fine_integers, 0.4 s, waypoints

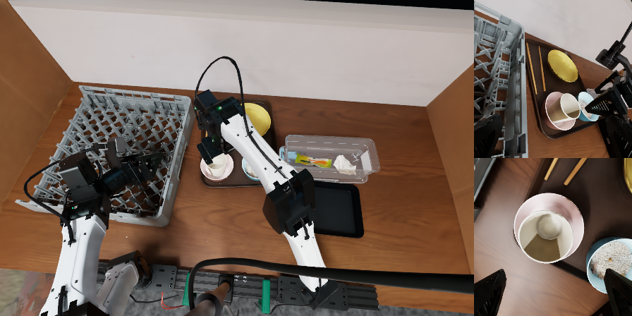R 371 53 163, 11 9 -99, 58 -81 -1, 86. L 304 248 228, 81 -46 -35, -20 -79 58, 91. Camera 4 -24 849, 46 3 -89, 8 -100 1
37097,5330,16270,-29317,-9376,-2059,8626,30439,24800,22838,21557,1576,12453,9140

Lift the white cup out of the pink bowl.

37603,7020,15004,-29766,-8677,-2134,9140,30297,24658,22932,21448,1362,12457,9140
